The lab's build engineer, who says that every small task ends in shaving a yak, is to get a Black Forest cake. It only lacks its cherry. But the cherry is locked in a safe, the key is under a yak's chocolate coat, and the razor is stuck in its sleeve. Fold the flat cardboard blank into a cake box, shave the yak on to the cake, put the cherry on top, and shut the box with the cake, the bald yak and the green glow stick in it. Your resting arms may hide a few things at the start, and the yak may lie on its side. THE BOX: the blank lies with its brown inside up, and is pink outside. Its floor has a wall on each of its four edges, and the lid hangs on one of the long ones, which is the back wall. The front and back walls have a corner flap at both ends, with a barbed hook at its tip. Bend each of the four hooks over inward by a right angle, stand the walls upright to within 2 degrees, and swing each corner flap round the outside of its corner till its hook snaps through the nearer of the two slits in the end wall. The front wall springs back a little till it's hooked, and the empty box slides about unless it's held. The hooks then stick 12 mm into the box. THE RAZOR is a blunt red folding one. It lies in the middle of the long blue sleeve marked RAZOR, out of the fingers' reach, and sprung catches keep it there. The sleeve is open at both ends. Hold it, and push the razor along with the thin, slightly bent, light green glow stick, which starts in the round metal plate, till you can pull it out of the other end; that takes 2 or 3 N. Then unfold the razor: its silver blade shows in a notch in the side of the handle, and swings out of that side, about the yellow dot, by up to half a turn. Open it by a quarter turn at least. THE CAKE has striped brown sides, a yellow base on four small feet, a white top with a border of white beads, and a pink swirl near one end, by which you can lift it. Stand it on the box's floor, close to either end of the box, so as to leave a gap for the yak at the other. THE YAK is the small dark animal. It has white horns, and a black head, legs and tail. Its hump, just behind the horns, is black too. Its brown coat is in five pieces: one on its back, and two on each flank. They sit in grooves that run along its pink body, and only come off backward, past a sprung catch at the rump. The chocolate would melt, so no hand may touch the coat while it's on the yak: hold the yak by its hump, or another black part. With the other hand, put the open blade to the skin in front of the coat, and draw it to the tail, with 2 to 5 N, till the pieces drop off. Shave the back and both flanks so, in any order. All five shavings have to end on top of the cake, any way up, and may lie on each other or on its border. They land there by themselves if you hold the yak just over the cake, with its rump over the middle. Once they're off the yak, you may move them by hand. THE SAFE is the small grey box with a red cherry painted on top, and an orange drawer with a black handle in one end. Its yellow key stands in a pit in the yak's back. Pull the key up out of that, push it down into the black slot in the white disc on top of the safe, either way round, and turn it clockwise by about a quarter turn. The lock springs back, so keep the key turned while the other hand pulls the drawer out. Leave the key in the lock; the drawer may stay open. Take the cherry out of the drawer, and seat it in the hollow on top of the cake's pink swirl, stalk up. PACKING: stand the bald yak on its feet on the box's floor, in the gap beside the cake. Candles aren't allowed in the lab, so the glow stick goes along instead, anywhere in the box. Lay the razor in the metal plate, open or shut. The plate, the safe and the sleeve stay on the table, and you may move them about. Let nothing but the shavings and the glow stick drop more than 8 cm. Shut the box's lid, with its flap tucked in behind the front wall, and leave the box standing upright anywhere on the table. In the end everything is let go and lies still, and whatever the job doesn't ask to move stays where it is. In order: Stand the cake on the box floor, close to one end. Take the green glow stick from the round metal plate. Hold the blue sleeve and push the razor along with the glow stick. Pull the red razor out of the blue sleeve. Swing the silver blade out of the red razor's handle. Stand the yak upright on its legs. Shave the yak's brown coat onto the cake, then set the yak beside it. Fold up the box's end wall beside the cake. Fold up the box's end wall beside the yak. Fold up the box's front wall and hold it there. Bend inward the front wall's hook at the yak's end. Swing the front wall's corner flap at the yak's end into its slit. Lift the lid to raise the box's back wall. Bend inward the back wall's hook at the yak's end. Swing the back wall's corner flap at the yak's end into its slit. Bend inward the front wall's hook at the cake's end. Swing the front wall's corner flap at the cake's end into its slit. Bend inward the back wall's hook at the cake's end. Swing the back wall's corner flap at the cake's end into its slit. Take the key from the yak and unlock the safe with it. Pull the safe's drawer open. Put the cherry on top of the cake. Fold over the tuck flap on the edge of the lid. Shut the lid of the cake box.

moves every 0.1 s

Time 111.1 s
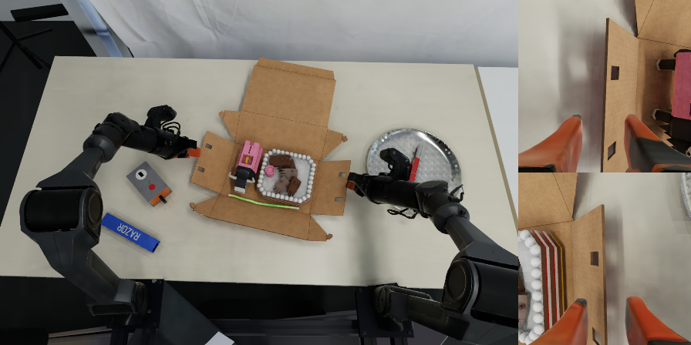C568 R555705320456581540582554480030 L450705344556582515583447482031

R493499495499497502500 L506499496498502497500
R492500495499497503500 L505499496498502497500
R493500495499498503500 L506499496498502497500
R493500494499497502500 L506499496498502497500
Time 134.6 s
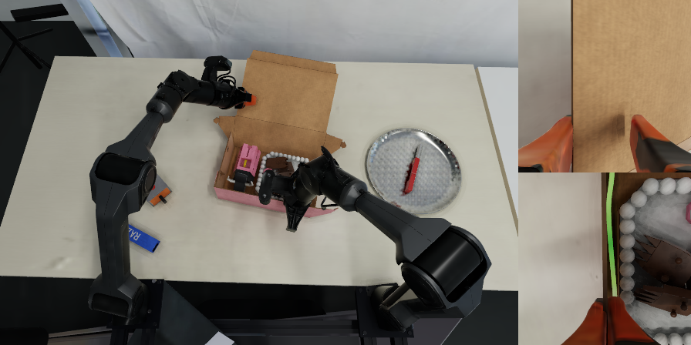C568 R513703306483599501521503598003 L487697380568566531572447456039

R501500502 L505482469521522508500
R501500502 L505484467521523508500
R501500502 L505485466521523508500
R501500502 L501487457526528511500
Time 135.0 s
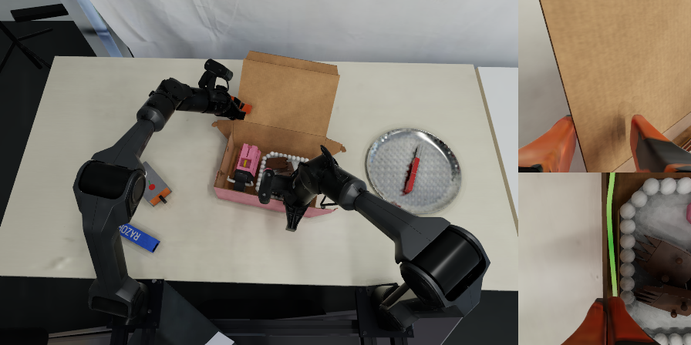C568 R512703306483599500521503598003 L484693372568566533564469430040

R501500502 L498489448531533514500
R501500502 L497494445530534514500
R501501502 L497499445527532513500
R501500502 L504501458516523507500
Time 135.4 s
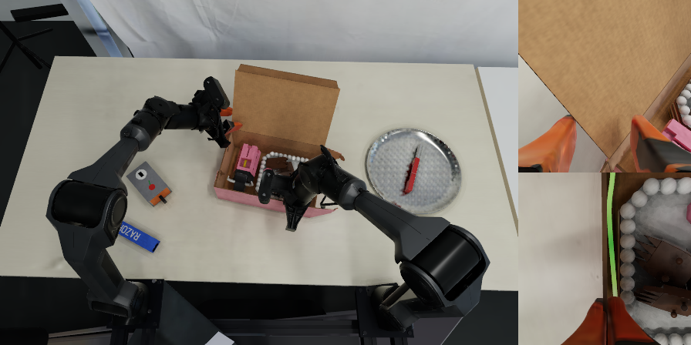C568 R512703306483599500521503598003 L479690360567565536542507409040

L509503471506515503500
L513503479499510500500
L515503480496508499500
L515504498488502495500
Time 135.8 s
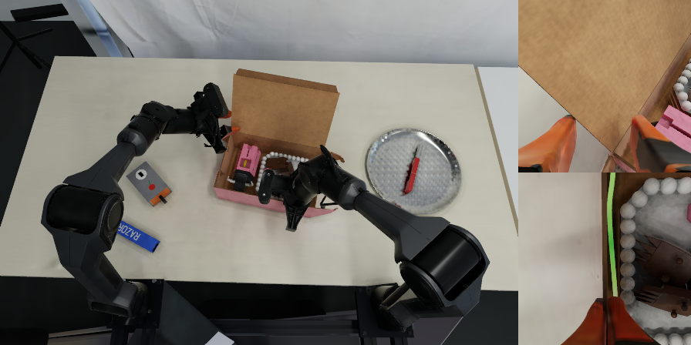C568 R512703306483599500521504598003 L479690359567565536538512408040

L515505516480497492500
L500491504481497493500
L479479486487498497500
L469464483488489500500
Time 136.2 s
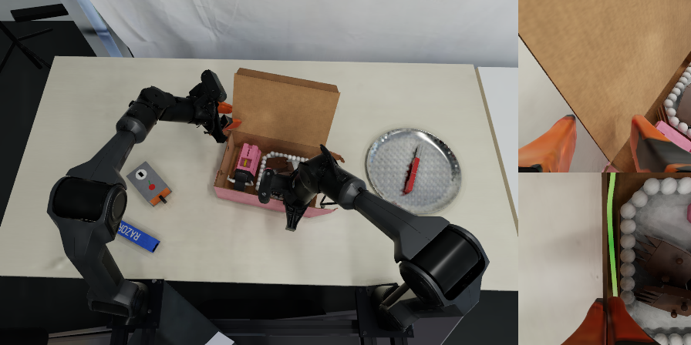C568 R512703306483599500522504598003 L478685361570565529542495409040

L468452491487479501500
L473461498483469501500
L475473502482465501500
L474501499479464502500
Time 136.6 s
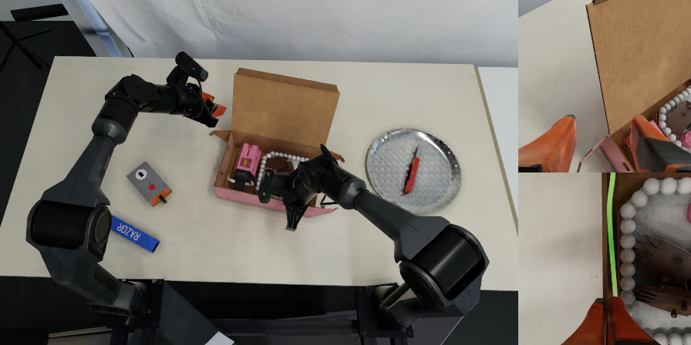C568 R513703306484599500522504598003 L469672360558572538568482429040

L474521497477463502500
L475543498476463502460
L475559499476463503460
L476569499478466503476
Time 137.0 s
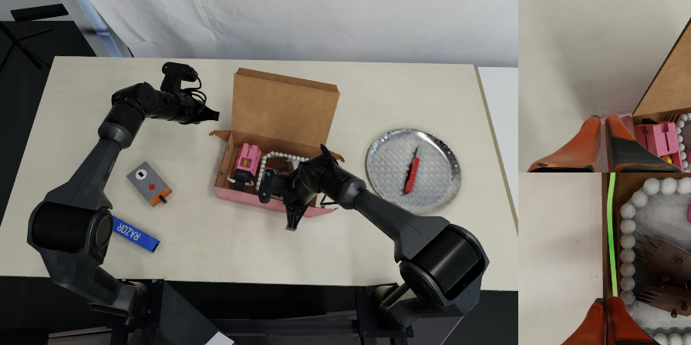C568 R513703306484599500521504598003 L461683360540583539591471469002

L477575500480468503500
L482567499485475502500
L486557499489480502500
L492531500494489501500
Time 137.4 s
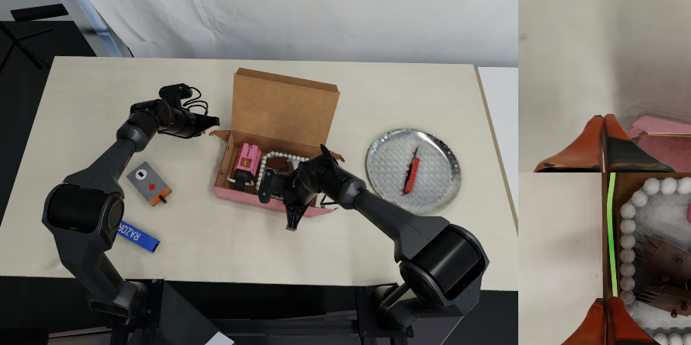C568 R513703306484599500521503598003 L455702360528590534595470500000

L496510501497495500500
L498502501
hold
L499503499
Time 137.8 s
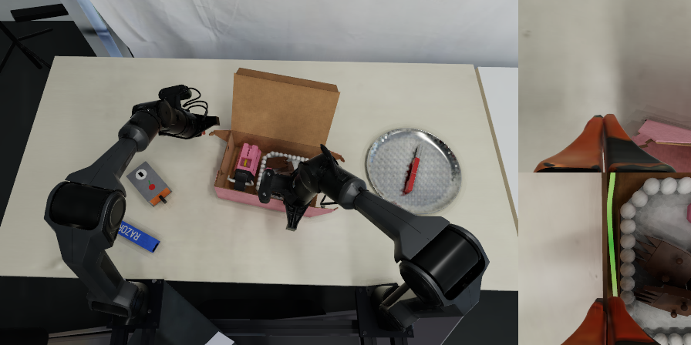C568 R513703306484599500521503598003 L455703360527590534595470503000

L499503498
L499503498
L499503498
L499503498
L499503499
L499503499
L499503499
L499503499
L499503499
L499503499
R500499499 L507503501500500502500
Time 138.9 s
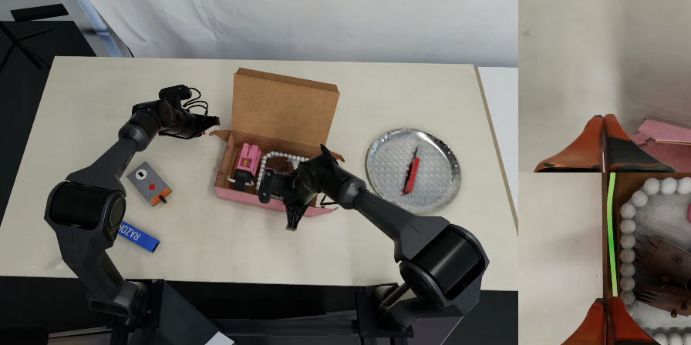C568 R513703306484599500521503598003 L455703360527590533595470503000

R500497499499499500498 L516504503501500502500
R500498500 L517503498
R499498500 L515501492
R500498500 L512500492
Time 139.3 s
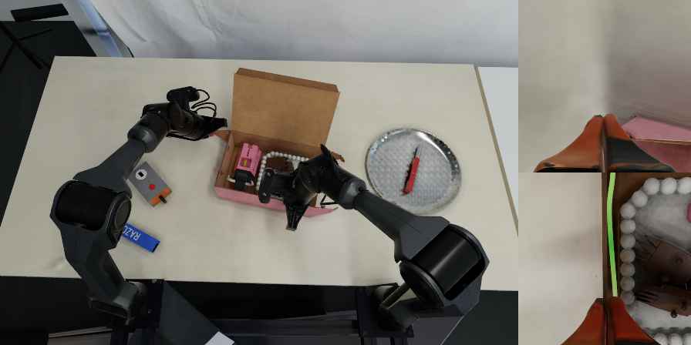C568 R513703306484599500521503598003 L460704359526591533596471503000

R500499501 L511498493
L509498497
R500499501500500500498 L507497499
L504497500
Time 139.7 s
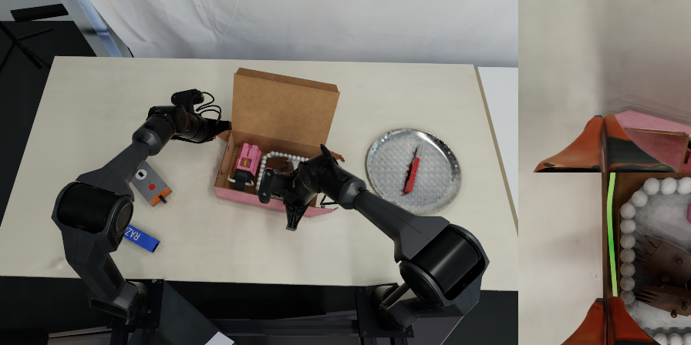C568 R513703306484599500521503598003 L462704357526591533596472504000

L503498501
L494499503501501499500
L485500505499501498500
L486501515499501500500
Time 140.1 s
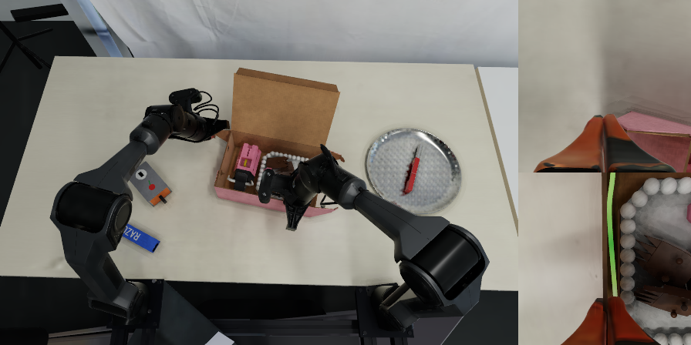C568 R513703306484599500521503598003 L460704358527591533596471503000

L490503523
L506504520
L516505514
L522502504501501501500
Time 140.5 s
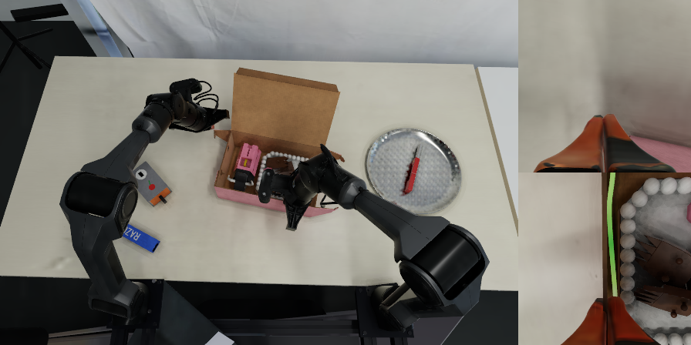C568 R513703306484599500521503598003 L462704365527591532596471503000

L525500498502500501500
L518498492
L510496491
L505497485
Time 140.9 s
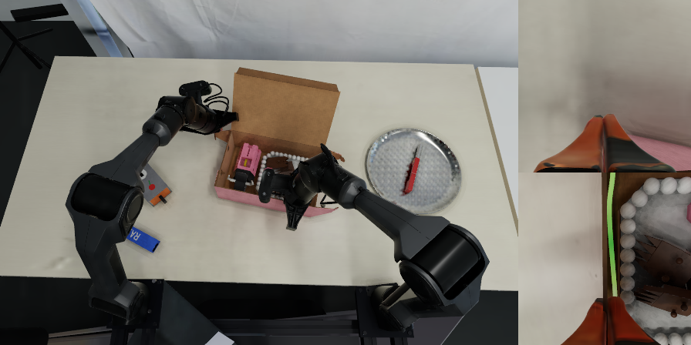C568 R513703307484599500521504598003 L467704363526591533596472503000

L502499481501501499500
L502500479
L503501478501500499500
R498501501 L507502478
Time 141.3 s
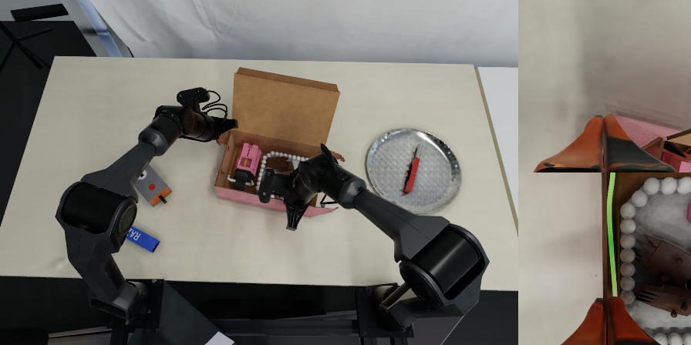C568 R513703307484599500521504598003 L467703357526590535596471503000

R496502502 L510503478500501501500
R493502504501500501498 L514503480
R491503505502500501498 L516504481
R491504504 L519502486
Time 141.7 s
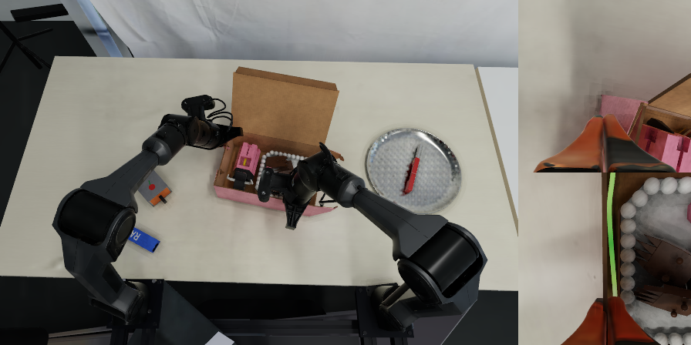C568 R512703307484599500521504598003 L470703353526590536596471503000

R490505504 L522501491500501500500
R491504504 L521501491
R491503504 L520501492
R492503504502501502498 L515502493
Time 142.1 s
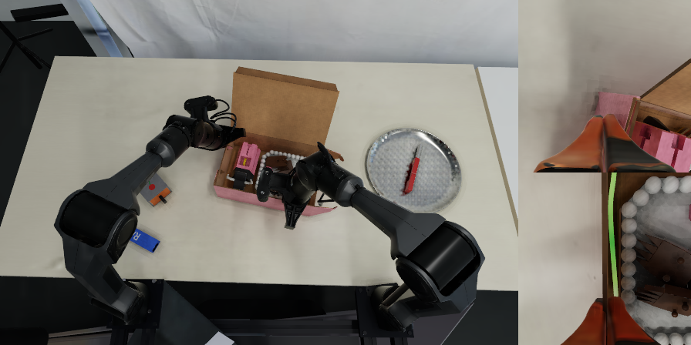C568 R512703307485599499521504598003 L471703352524590537596473503000

R492503504502501502498 L515502493
R498501500 L497503493498502498500
R505498496501499501498 L478505493496502498500
R506499496 L479486488496505504520
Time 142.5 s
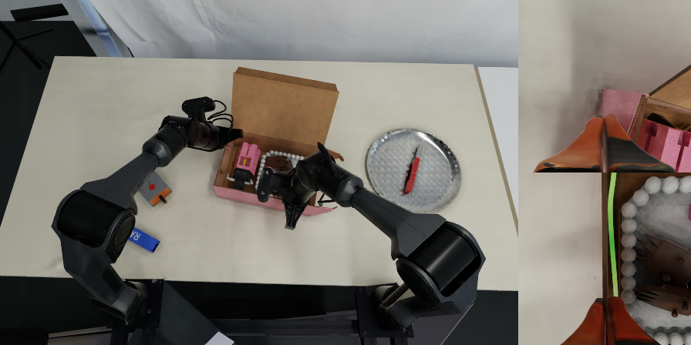C568 R512703307485599500521504598003 L468703351526590534596472502004

R506499494 L484465484497509510520
R504499496500500501524 L501457474498514517513
R502499497500501501524 L512460465498518523500
R503476500501504501515 L514498466497516522500
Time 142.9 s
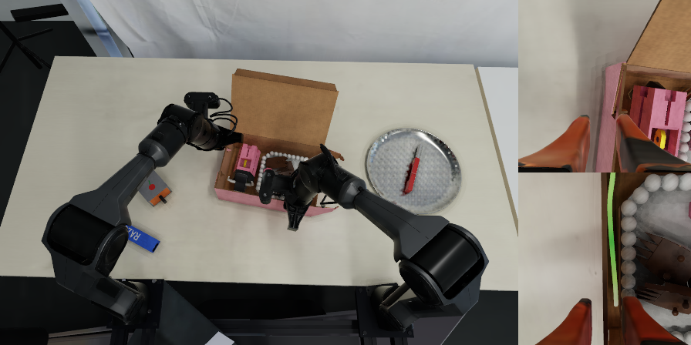C568 R514703306485599499520504598024 L469692343515595528598489487020

R503453502501505502500 L510532471496513519500
R515442496498519505500 L504543484497507511500
R526443490496531507500 L500542493498503506500
R536458487494540508500 L499525500
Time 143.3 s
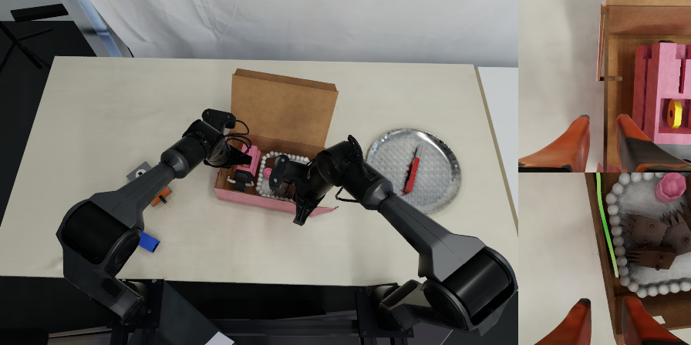C568 R519686305481598501540507591025 L471702337505597524598501479020

R537470486493543509500 L500511502
R537487491495544510475 L500502502
R535497496497544510475 L500500501
R535513498498545510490 L500500501501500500500
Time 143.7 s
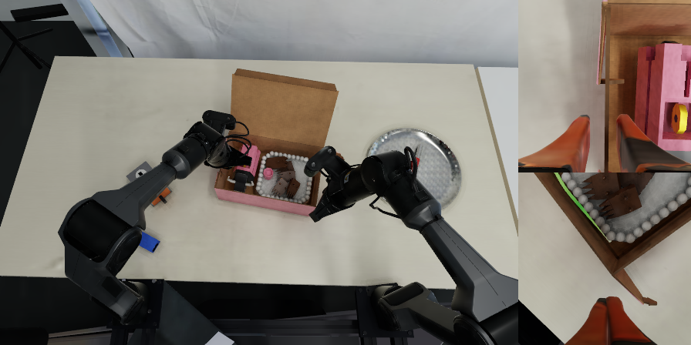C568 R532682302474596506578517561000 L471703337505597524598501479020

R535525498499545510500 L500499501
R535540498499544510500
R534549499499542510500
R527549500499533507500
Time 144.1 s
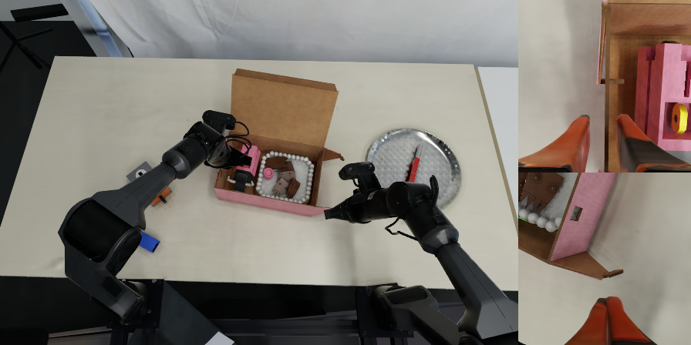C568 R545696299471595515595526518000 L471703337505597524598501479020

R521544501499524505500 L500498501
R511524503501513503500
R504508504502506501500 L501498501
R500500504503502500500 L500498501
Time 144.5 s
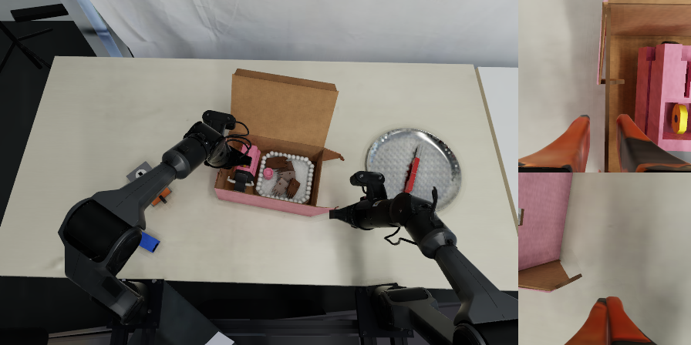C568 R548704299471594518596529503000 L471703337505597524598501479020

R500499503 L500498501
R500499503
R500499503
R500499503
R500499503
R500499503
R500499502
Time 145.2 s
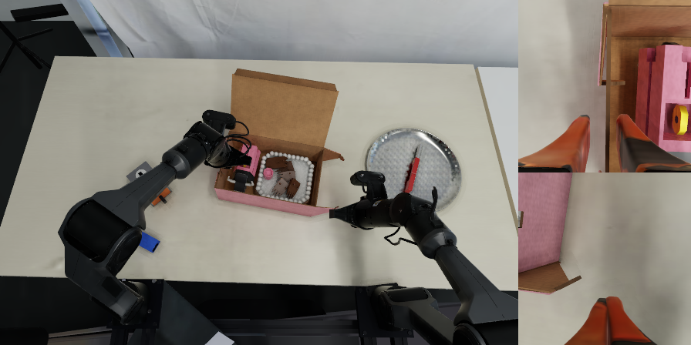C568 R548704299471594519596529503000 L470703338504597524598501479020

hold
hold
hold
hold
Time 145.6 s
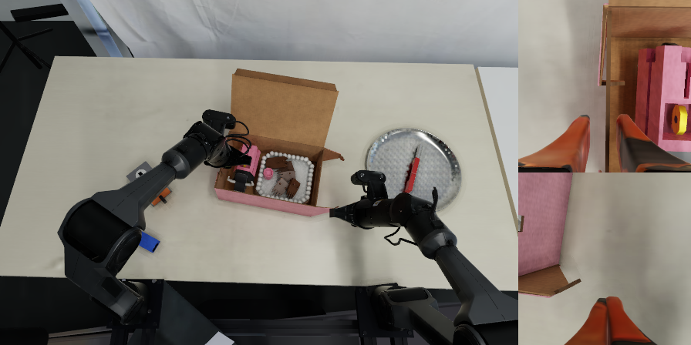C568 R548704300471594520596529502000 L470703338504597525598501479020

hold
hold
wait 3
L500499497
L499499494501499500500
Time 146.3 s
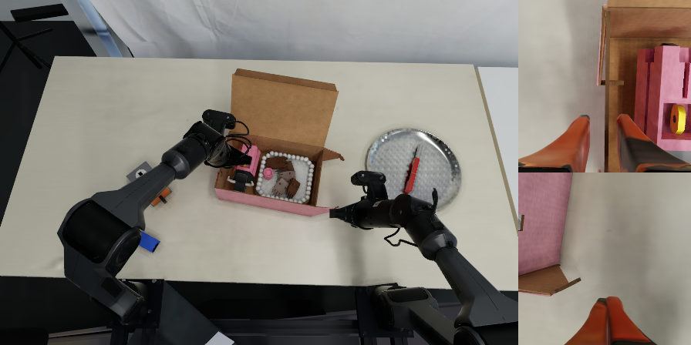C568 R548704299471594520596529502000 L471702337505597525598501479020

R492500510501500501500 L499500494501498500480
R484499520 L499502496500499500480
R483498521 L499504499499499500494
R485498518501500501500 L499504500
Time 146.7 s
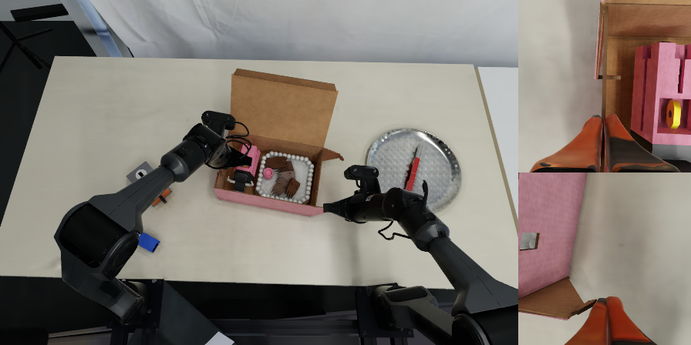C568 R545704304471593521596529504000 L471702337505596526598501480003

R487499511 L499504500
R488500508500499500500 L500504500
R490500506 L500504500
R493500505500499499500 L500504500
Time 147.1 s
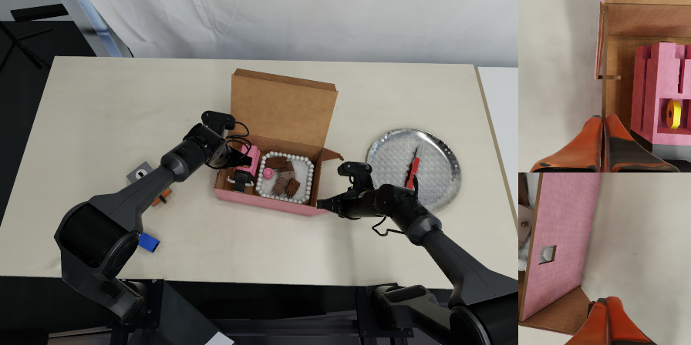C568 R541704305471593521596529504000 L471702337505596526598501480003

R496500505 L500505500
R497499504 L500505500
R506500495499500501500 L500504500
R515500485497500502500 L500504500
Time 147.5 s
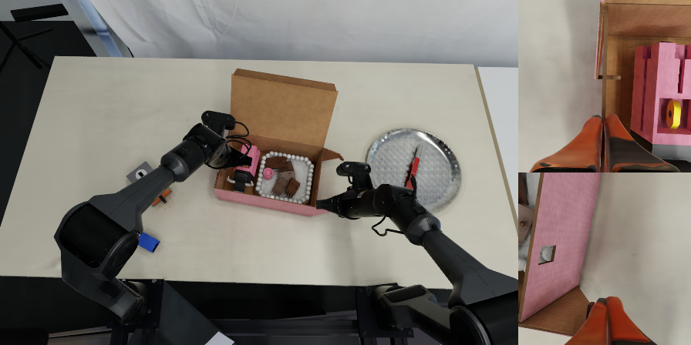C568 R542704305471593521596528505000 L471702337505596526598501480003

R513501475497499501500 L500504500
R507502469497499500500 L500504500
R495501478499499500500 L500504500
R487500489502500500500 L500504500
